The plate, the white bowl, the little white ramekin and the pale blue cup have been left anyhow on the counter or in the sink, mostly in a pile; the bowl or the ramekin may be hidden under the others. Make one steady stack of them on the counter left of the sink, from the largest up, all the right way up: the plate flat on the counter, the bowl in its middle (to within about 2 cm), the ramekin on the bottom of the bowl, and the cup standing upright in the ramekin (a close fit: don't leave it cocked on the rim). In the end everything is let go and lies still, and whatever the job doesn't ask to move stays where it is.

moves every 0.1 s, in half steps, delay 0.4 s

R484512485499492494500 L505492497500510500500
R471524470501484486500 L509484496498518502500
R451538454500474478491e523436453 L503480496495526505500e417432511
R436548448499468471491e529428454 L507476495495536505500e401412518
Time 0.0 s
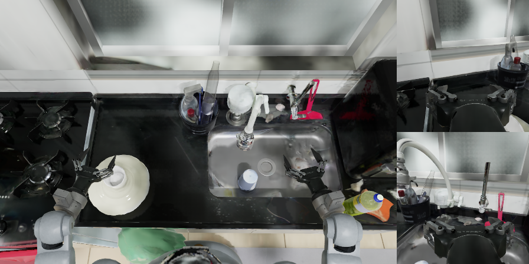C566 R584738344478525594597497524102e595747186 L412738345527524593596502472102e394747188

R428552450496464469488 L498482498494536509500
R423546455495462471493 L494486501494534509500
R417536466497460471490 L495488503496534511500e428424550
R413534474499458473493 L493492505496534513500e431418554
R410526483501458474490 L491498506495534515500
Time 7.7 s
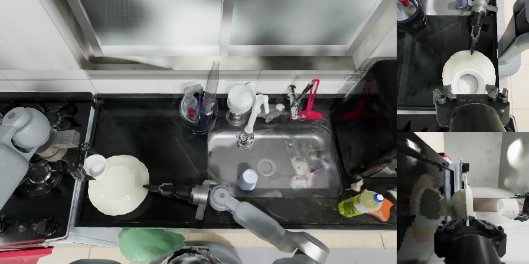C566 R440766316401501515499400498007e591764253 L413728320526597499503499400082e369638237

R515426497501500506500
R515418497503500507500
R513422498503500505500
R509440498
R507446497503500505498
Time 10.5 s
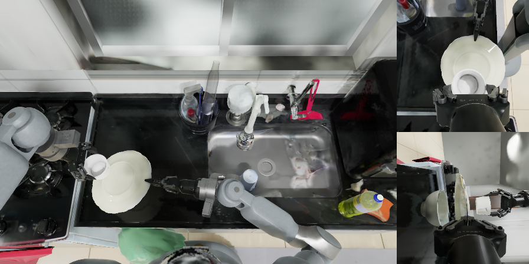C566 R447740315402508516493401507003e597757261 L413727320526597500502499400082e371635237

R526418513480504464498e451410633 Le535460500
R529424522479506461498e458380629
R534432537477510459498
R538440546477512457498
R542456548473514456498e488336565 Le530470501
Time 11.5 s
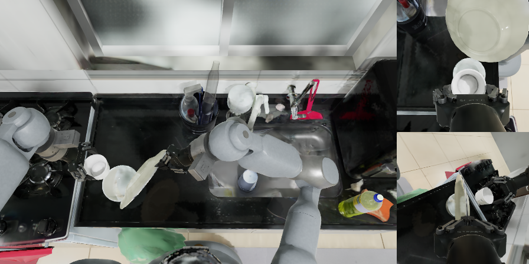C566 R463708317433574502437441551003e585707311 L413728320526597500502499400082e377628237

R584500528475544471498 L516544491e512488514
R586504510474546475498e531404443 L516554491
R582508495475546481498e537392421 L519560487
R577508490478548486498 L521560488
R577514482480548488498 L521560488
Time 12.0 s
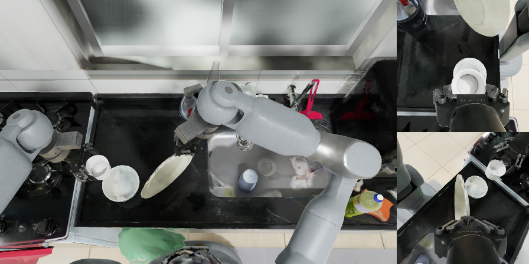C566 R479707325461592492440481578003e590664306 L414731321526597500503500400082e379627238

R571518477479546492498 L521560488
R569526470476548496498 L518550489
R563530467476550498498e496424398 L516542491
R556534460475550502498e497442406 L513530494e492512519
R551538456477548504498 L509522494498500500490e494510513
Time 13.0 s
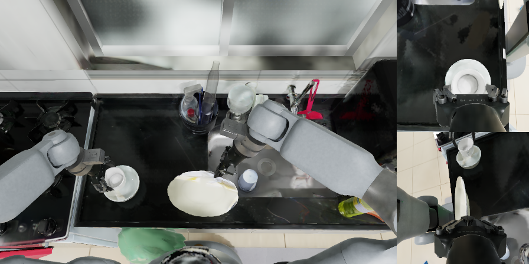C566 R509721310459589482519528594003e599624263 L421755318526597499503498400082e375632248

R501556474475548528498
R493558484474546532498e527528507
R485562493473544534498e521534528
R482566509471542533498
R472562519471540537498
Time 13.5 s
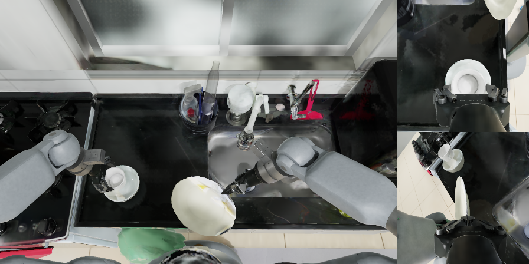C566 R514736301439578487550552569003e609629253 L421755318525597499503498400082e375632248

R467560537473534536498
R465558548473530536498
R461552560473524538498e510616589
R459554566473520536498e493618592
R477532547486512522498
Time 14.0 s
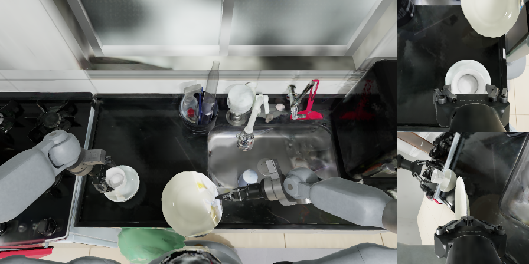C566 R509753303417555498551579534003e617645263 L421755318526597499503498400082e375631248

R494508519497504508498
R501490508
R501488508
R501488508
R501488508
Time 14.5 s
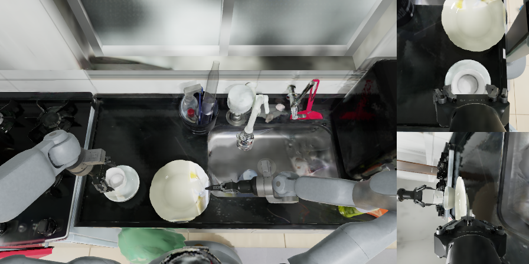C566 R500766313406535504535593510003e618667282 L421755318526597499503498400082e375631248

R501494508
R501496506
R500498502
R500498500
R486512522492504509498
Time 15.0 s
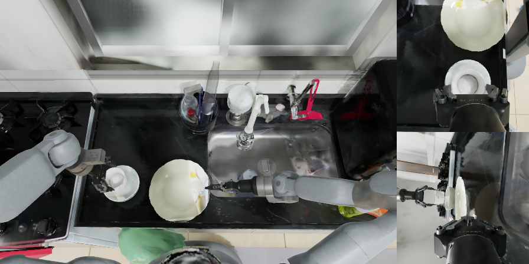C566 R500765314406534504534594510003e618667282 L421755318526597499503498400082e375631248

R472528542485506518498
R475534536485504514498
R483528525490502508498
R492512513495500505498e496528511
R497506504e504514499
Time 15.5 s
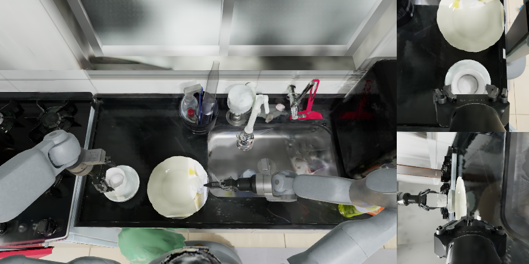C566 R498765317404528505529596506003e617670285 L421755318526597499503498400082e375631248

hold
hold
hold
hold
hold
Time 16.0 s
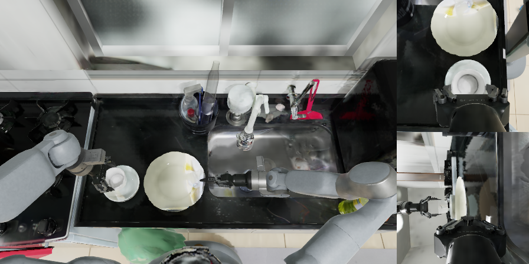C566 R495769322403523505523597499003e614678292 L421755318526597499503498400082e375632248

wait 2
R500508500 L504510501
R500514500 L508520499
R500524500502500500498 L511534498
R500528500 L510544500
R500532500504500501498 L504550499
R500530500e502532502 L502550498
R498522500e502526498 L500546498
R500518502 L502540498
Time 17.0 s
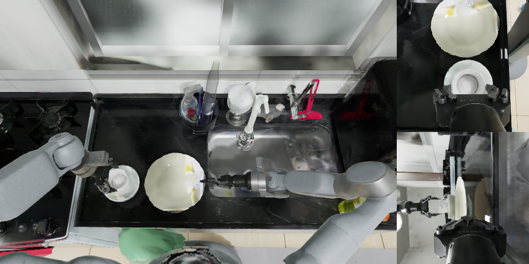C566 R495773322403523505523597500003e613681293 L423760318526597499503499400082e375633252

R500512502 L502528500
R500508502 L500516502e488518508
R498506500 L499508504e489516502
R498506500 L499506504
R500504500502500498514 L499502504500500500515
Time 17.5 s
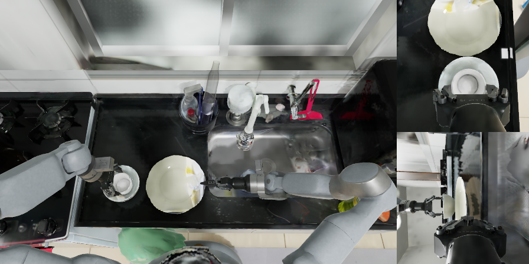C566 R495779322403523506523597501003e613686294 L423772317526597499503498400082e373638258

R500504500502500498513 L499500504500500500515
R500504498500500500510 L497500504500500500513
R500506498
R502508498
R502506498
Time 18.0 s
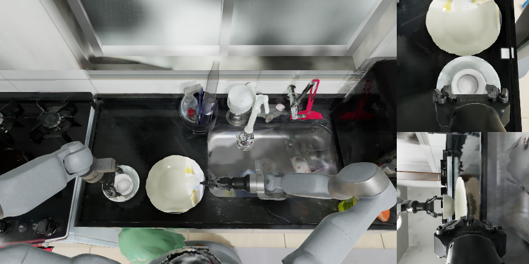C566 R495780322403522506522597502009e612687294 L423774317526597499503498400087e371640259

R502504498
hold
hold
hold
hold
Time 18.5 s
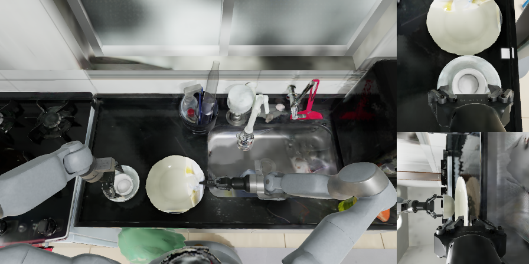C566 R495780322403522506522598502015e613687294 L423774318526597499503498400095e371640259

R514498499 L498488500
R529494499 L496476499
R548486503503498494506 L490462500
R560482505508498489506 L488454500
R561478511517496475524e542446439 L490456508500502502500
R557478510525492464521e542434428 L491462515497504504500
R550466517529492463533 L499472526495508507481
R550470513528492460523 L504482535492510509481
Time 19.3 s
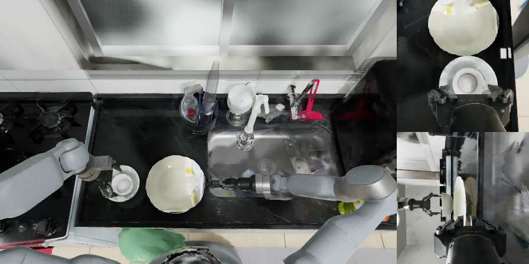C566 R502779321403525505525597504018e616683290 L422769317526597498502498400095e372638257

R552472507528490460533 L509490542490514510468e536492570
R553476508527488462523 L509492548490514510478e543496577
R554484506527488462524e516462438 L513492551490514510470
R556490504530490461513e513468439 L511494551490516512480
R557494498528490460507 L510496547492514511475
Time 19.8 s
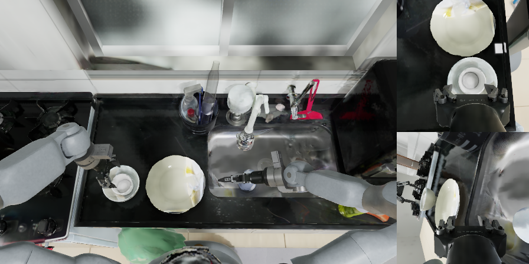C566 R519776325418556508556578527060e624668274 L421761322520598491496492400076e378633262

R558500494526488460500 L509494540492510509484
R560506493526488460500 L505496527495506505486
R561512491526490460500 L504498521497506504493
R551512489523490466500 L502498511
R541508489520490471500 L503498507
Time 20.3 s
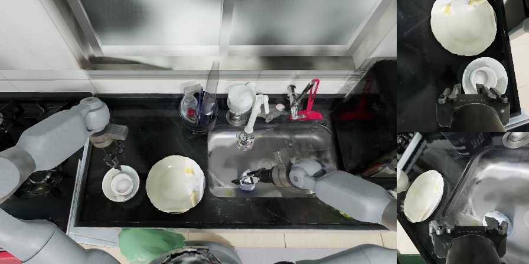C566 R536776327443580519576542550088e626657260 L424760333508597479483481403035e391632280

R530506493514494480500
R518504493508496487500
R509502496503498492500
hold
hold
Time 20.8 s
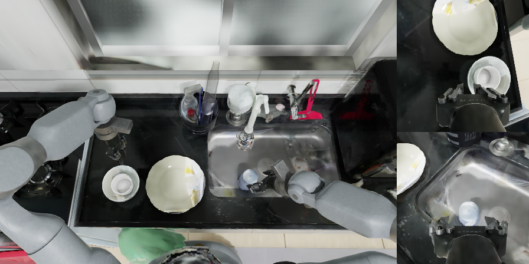C566 R551779326469589534579504562088e626652254 L425759336506597477480478404025e396633285

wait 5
R497508504 L500508498
R494518509 L501516494
R491532515 L502528490
R491540517 L500536488
R489546516 L499540486
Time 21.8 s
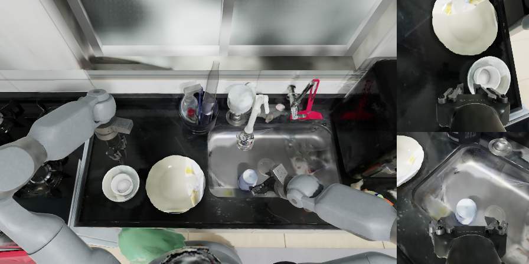C566 R553780326473589536578499563088e625651255 L425759336505597477480478404025e396633286

R489546518 L498538487
R491540515 L500532488
R492534513e496526532 L500528490
R494524509e498522520 L498522491
R497518508 L497516493
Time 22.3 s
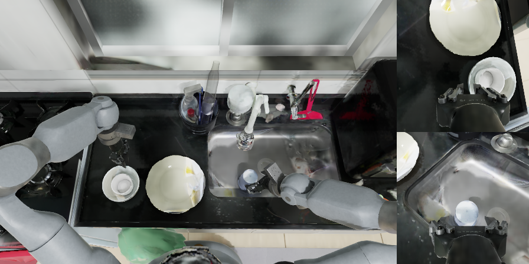C566 R550788329473589536578498563088e623655265 L426767334506597477480479404025e395635288

R499510506500500500460 L496508497500498500475
R501504504500500500460 L496504497500498500475
R502500502500500500460 L496502499500500500486
R502502500500500500460 L498500500
R500502500500500500460
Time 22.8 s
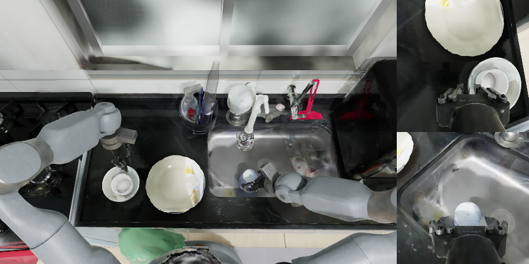C566 R548794332473590535578499563083e622660272 L426772333506597477480478404020e395637290

R500502500500500500460
hold
hold
hold
hold
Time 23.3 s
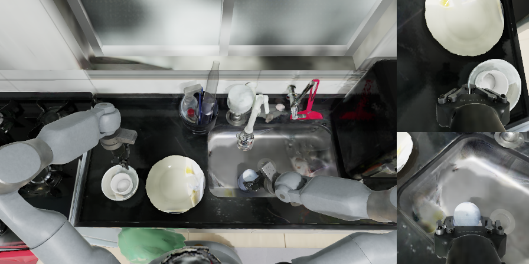C566 R548795332473590535578499563066e622660271 L426773333506597477480478404005e395637289

R498476500501502504490 L498488500
R492452501505504507490 L498476500
R474432507512512525490 L502458500
R461426511515518537490 L506448501
R459436513514520545490 L516452503502494500496
R455444512513518549490e547592401 L524460504502490500496
R462454509509518550490e538602401 L544472502500484498496
R460454505509516552490 L558482505502476498496
R467454502507514552490 L568492506502474500496
